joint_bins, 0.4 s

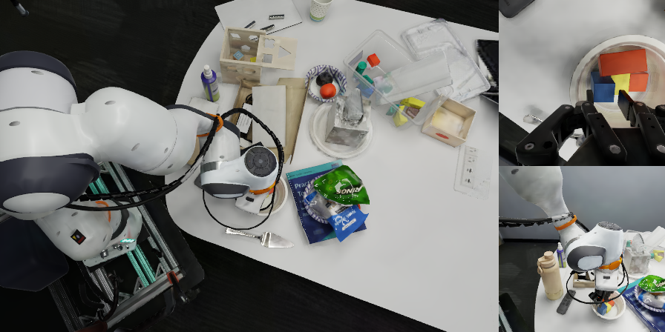R joints 13 10 -31 -149 11 157 69, 405 -154 83, -1 0 -100, 99 -14 -1, 37. Camera 280 -306 1076, 15 23 -96, 84 -55 0

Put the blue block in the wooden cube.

123 136 135 129 139 134 120 108
